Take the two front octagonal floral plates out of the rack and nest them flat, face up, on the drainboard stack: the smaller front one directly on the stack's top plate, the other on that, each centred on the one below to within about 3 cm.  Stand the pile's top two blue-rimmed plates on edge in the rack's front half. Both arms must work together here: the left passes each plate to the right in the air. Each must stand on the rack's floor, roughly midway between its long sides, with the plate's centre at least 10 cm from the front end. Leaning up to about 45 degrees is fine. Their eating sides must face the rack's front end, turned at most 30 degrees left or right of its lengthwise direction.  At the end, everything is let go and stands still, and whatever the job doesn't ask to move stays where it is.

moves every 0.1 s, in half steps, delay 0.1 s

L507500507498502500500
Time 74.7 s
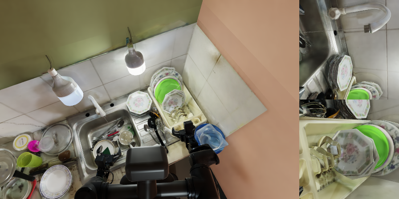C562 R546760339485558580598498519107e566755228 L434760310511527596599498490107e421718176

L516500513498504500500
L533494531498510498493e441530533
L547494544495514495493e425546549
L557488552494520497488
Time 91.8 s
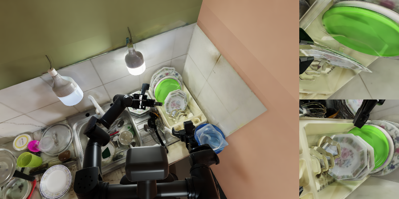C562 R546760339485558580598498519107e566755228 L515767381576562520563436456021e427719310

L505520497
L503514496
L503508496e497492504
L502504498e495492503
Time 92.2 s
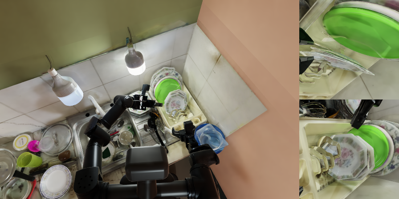C562 R546760339485558580598498519107e566755228 L516770381576562520563436457021e427719310

L498504502
hold
hold
hold
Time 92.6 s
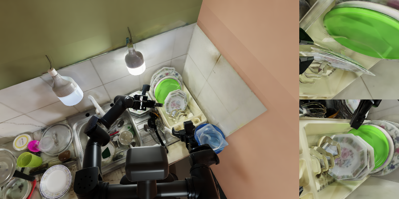C562 R546760339485558580598498519107e566755228 L516770381576562519564436457021e427718310

hold
L502500500
L506502501
L510504500
L514506501
L516508503500500498494
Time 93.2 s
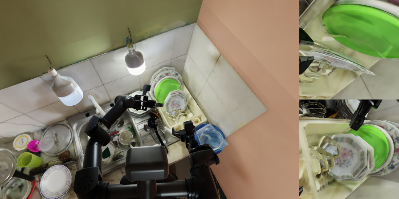C562 R546760339485558580598498519107e566755228 L517771381576562519563436457021e428718310

L516506503500500498494
L512508502500500500494
L512508502
L512510502
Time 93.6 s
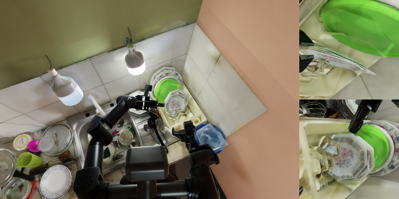C562 R546760339485558580598498519107e566755228 L520772381577561519563435457015e431718311

L512510502
L506508501e501490504
L506506503e501488506
L501512506
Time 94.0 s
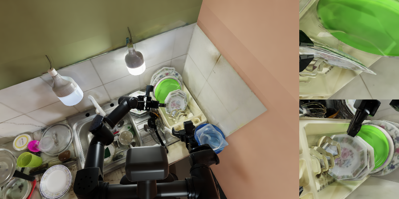C562 R546760339485558580598498519107e566755228 L523773381577561519562435457014e433717311

L504508503
L504504501
L502502502502500500485
L500502500502500500485
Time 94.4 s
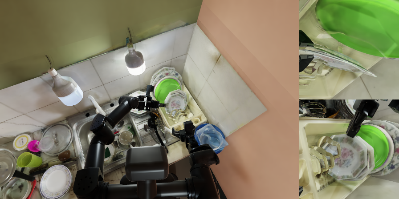C562 R546760339485558580598498519107e566755228 L523775382577561519563435457011e434716312

L500502498500500500493
L498502500500500500494
L498504502500500500494
L498504502500498500494
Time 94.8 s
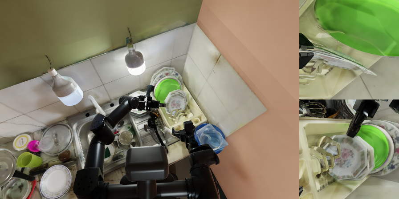C562 R546760339485558580598498519107e566755228 L524774382577561519562435456006e434716312

hold
hold
hold
hold
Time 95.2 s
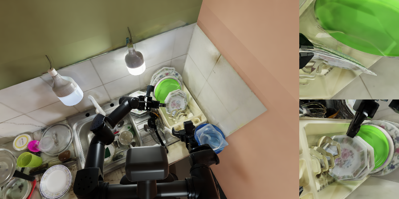C562 R546760339485558580598498519107e566755228 L524774382577561520562435456006e434717311

L498500500502502498495
L496500497504504499495
L497496495509506496495
L499494494514508492495
L499492494516508493495
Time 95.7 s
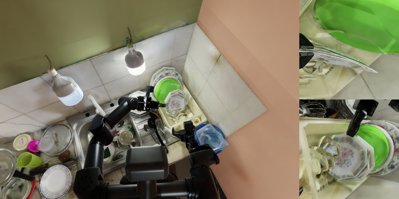C562 R546760339485558580598498519107e566755228 L523774381579558520560436451005e432718311

L499492494513508494495
L497490493513506498496
L497488495512504502496
L499484496512502502496
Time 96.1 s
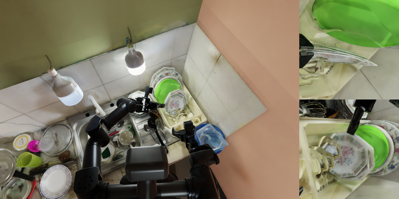C562 R546760339485558580598498519107e566755228 L522773381580555523557440444004e427719309

L499484496510502502496
L499484494510502502496e480490500
L501484496510502502497e481490502
L503486494508504502497
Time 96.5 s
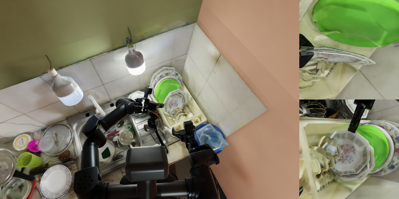C562 R546760339485558580598498519107e566755228 L520772381579556527559446440004e422720309

L505486497
L507488497
L507488497
L507488497
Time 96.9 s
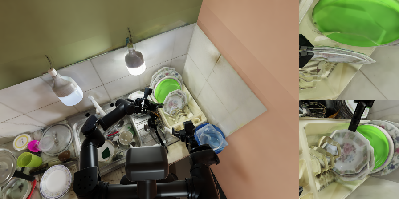C562 R546760339485558580598498519107e566755228 L519772380578556527559447439004e421719309

L508490500
L506492499
L504496499
hold
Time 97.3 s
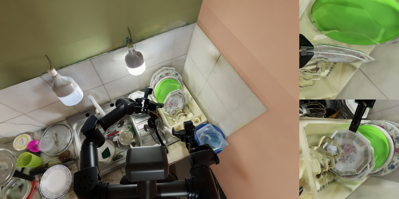C562 R546760339485558580598498519107e566755228 L520771380579555527558447438004e421719309

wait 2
L500496500
L500494502
L497488506502500502497
L495484507
L494476511
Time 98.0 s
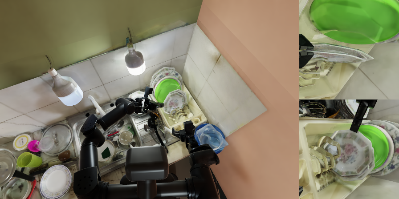C562 R546760339485558580598498519107e566755228 L520769381578556527558448438004e421718309

L493472513502500500496
L493470517
L491470517
L491470517502498500497
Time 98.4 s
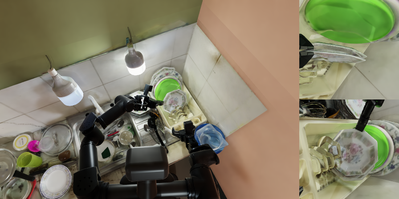C562 R546760339485558580598498519107e566755228 L519764383578556527559449437004e421715310

L491468517
L489468516
L488466518
L486468520502498498497
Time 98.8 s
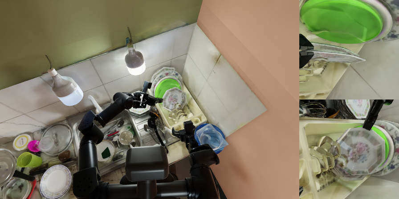C562 R546760339485558580598498519107e566755228 L517759385578556528559450437004e420712312

L486468520
L487468516498496498497
L487464514497494495497
L486464511497492493497
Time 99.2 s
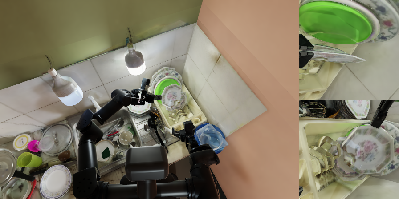C562 R546760339485558580598498519107e566755228 L515752388578555529559449438004e419709312

L484464507495490493497
L487468504493492493497
L489476502493492493497
L492486500495494493497
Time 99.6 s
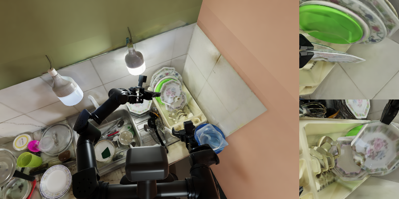C562 R546760339485558580598498519107e566755228 L513746390579552532560445442004e417708312

L496490499497496495497
L498496500
hold
hold
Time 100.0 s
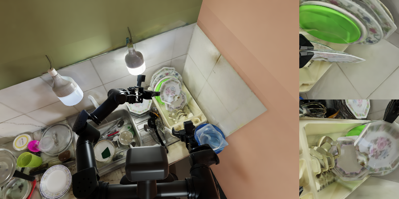C562 R546760339485558580598498519107e566755228 L512743390579551534560442445004e415709311

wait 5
L497502495498498498497
L495502493499494496497
L491502486496488491497
L490502478494482487497
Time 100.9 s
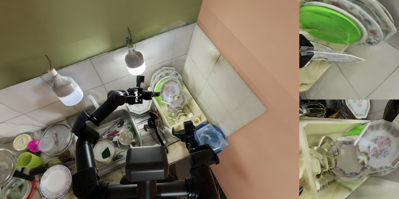C562 R546760339485558580598498519107e566755228 L511743389579549536561440448004e413712309

L485504471491476482497
L484506464490474478497
L481508462490472478497
L481508460490472478497
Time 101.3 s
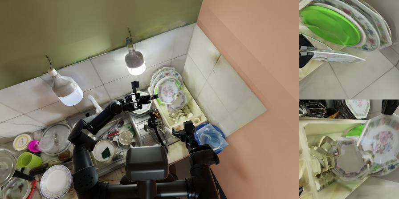C562 R546760339485558580598498519107e566755228 L508743384577541548561430463004e406722301

L484508458490472478497
L483508460490472478497
L481512462490472476497
L476514465490472478497e498558428
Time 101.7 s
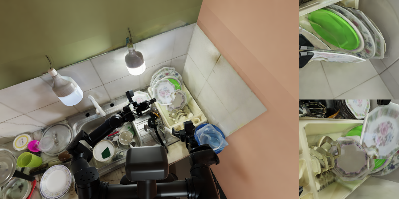C562 R546760339485558580598498519107e566755228 L504743377572533562555419480004e401734288

L472522468488472477497
L469522472488470475497
L464530475488470477497
L464532477490472478497
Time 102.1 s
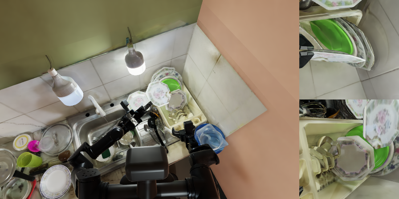C562 R546760339485558580598498519107e566755228 L498746373563527573545411495004e400743276

L459536482490472480497
L456538483490472478497
L454540485490472478497
L454542485490470480497
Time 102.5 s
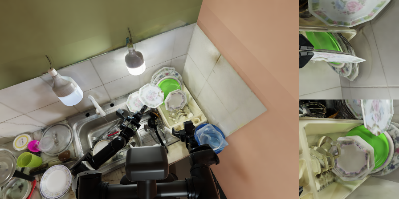C562 R546760339485558580598498519107e566755228 L489752370550524583530405509004e402749263

L457544490491474482497e529526443
L463546493491478482497
L464552499492480486497
L471548503496486491497
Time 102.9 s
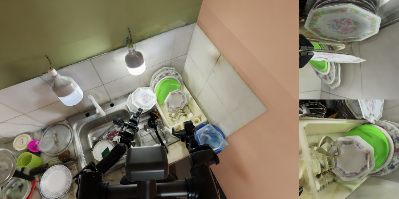C562 R546760339485558580598498519107e566755228 L480760368537523590514403519004e407754253

L479540502495490493497
L487520502499494496497
L493516503498498498497
L493518505498498498497
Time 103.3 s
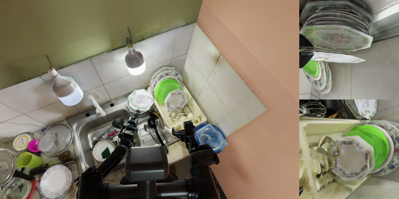C562 R546760339485558580598498519107e566755228 L475768369532524592507403523004e409755249

L491520504500496498497
L493516503
L494516501498496498497
L493514503
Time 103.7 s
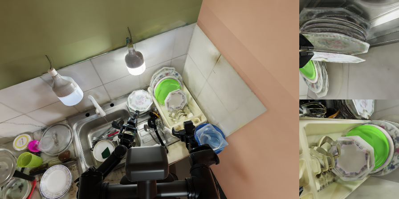C562 R546760339485558580598498519107e566755228 L474771370530524592505403523004e410756249

L496514501
L495512503500498498497
L498506502
hold
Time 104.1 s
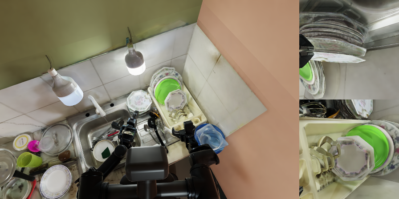C562 R546760339485558580598498519107e566755228 L472774370529523593503403523004e410756248

hold
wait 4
L502506500
L502512500500502502497
L500514500
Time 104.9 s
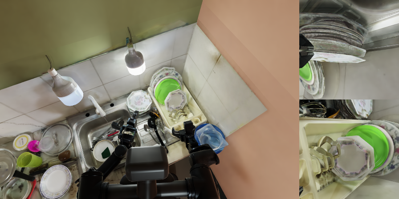C562 R546760339485558580598498519107e566755228 L472774370529523593503403523004e410756248

L500512500
L500510500
L502510500
L502510500
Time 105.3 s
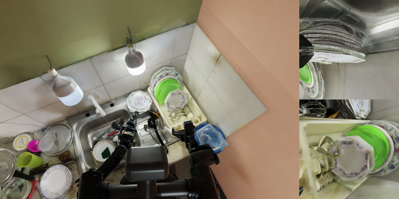C562 R546760339485558580598498519107e566755228 L472777370529523593504403523004e410756248

L502512500
L502516498
L500500500500500500497
L500500500
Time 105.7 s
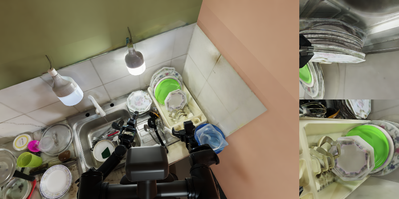C562 R546760339485558580598498519107e566755228 L472777371529522593503403522004e411756248

hold
hold
hold
L500502498500500500514
L500502498500500500508
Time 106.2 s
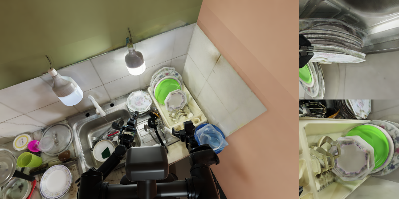C562 R546760339485558580598498519107e566755228 L472777371529522593503403522005e411756248

L500502498500500500505
L499502496
L499500485
L496500477
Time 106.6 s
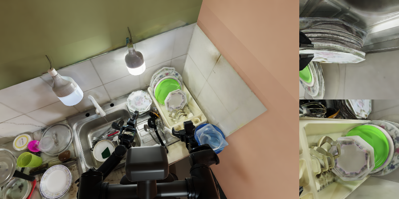C562 R546760339485558580598498519107e566755228 L472777370529522593503402522011e410756248

L500494467498500500508
L503488466500500500508
L505484476502500500506
L514474482500500500511
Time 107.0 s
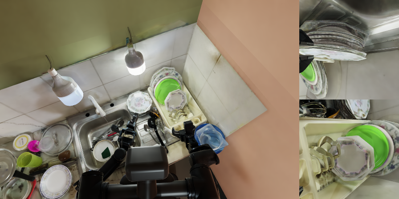C562 R546760339485558580598498519107e566755228 L472775366529522593503403522017e409756244

L526454483500500500510
L523462488502502498507
L511484494
hold
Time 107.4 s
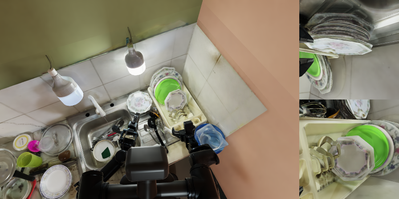C562 R546760339485558580598498519107e566755228 L475770362529523593504403522027e409756243

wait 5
L508498502502504502500
L516498503503506507500
L533494510508516514500
L550490514511524518500
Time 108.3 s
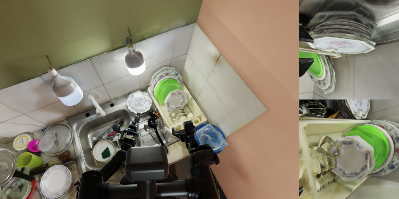C562 R546760339485558580598498519107e566755228 L478769362532522592508402520027e409756244

L553486519514526523500
L557486519514528523500
L553488522514528523500
L548486526514528523500
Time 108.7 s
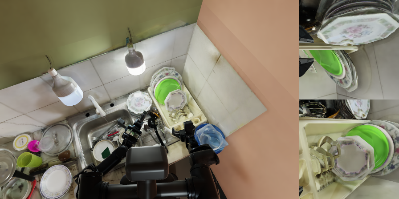C562 R546760339485558580598498519107e566755228 L489767365547520586525404509027e407754254

L544486527514528523500
L541482528516528523500e499484557
L537482530516528523500e501480559
L535482531514526523500
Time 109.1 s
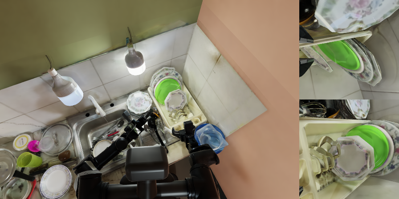C562 R546760339485558580598498519107e566755228 L498766368559521578539408495027e406751263

L532482533516526523500
L535482531516528523500
L533486531516528523500
L531484530516528523500
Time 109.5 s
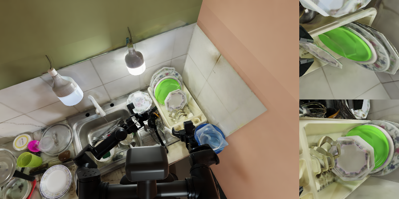C562 R546760339485558580598498519107e566755228 L505764373570525567551417477027e406746276

L527492530514528523500
L524492531516528523500
L521498530516526523500
L517500528514526523500
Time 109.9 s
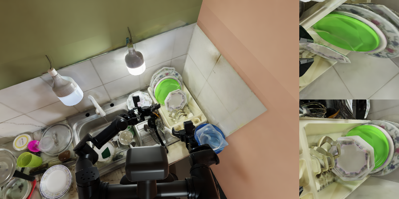C562 R546760339485558580598498519107e566755228 L512763378579532552557431456027e408737290

L508500520508516514500
L506498520508514514500
L507508516509518516500
L509502518509516514500
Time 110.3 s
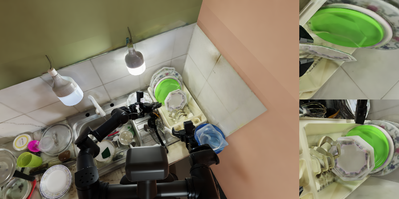C562 R546760339485558580598498519107e566755228 L514765381582538543557440444027e411731297

L504500513507508507500
L504502511506508509500
L504506511506512511500
L507502516508516512500
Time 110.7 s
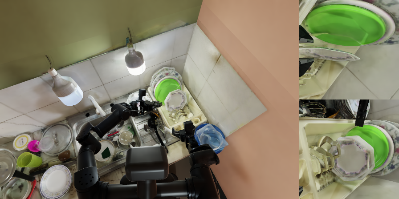C562 R546760339485558580598498519107e566755228 L515766382583542537556447436027e414727302

L507502516508514512500
L504500511505506507500
L501498506
hold
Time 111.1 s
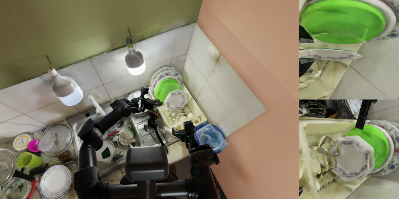C562 R546760339485558580598498519107e566755228 L516766384583545533554453430027e417723305

hold
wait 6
L506502503
L509504506
L518508510500500502496
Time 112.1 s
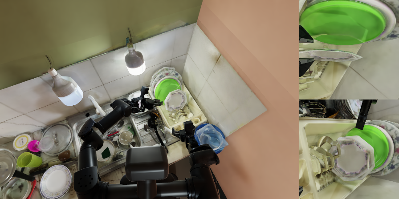C562 R546760339485558580598498519107e566755228 L517767385583546533554453430027e418723306

L522512514
L518508510
L513508507
L513508509
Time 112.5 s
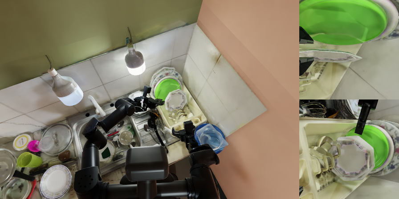C562 R546760339485558580598498519107e566755228 L520769387582546533554453430024e423722307

L515508507
L509504504
L507504503498502500494
L509506506500502500494
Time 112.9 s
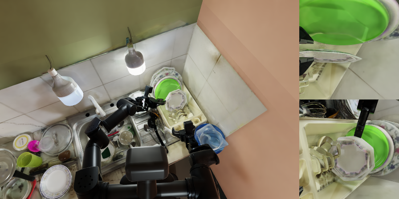C562 R546760339485558580598498519107e566755228 L523770388582546533554453430024e426722308

L509506506
L508506502
L506504501
L504502501500500500481
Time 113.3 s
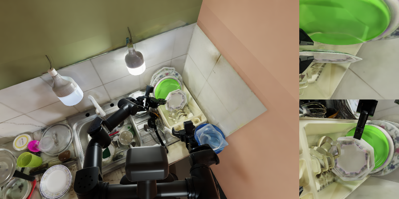C562 R546760339485558580598498519107e566755228 L524771389583546532554453430019e429722308

L502500500500500500481
L500500502500500500490
hold
hold
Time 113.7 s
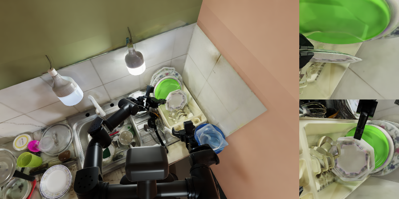C562 R546760339485558580598498519107e566755228 L525771389583546532553453430005e429722308

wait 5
L498498500
L498494502
L497482504498498500496
L495472505
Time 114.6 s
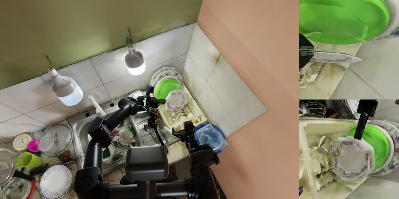C562 R546760339485558580598498519107e566755228 L524771389582547532554453430005e429721309

L495460507
L496452509501498494496
L498446508501496494496
L497448507499496494496
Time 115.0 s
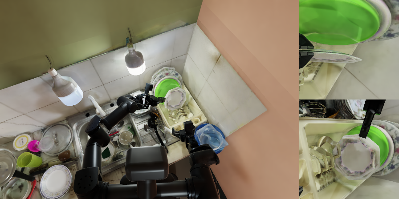C562 R546760339485558580598498519107e566755228 L523765390582547534556453432005e427720309

L494442509500494492496
L490442510500490490496
L489442506498490487496
L489448504498490489496
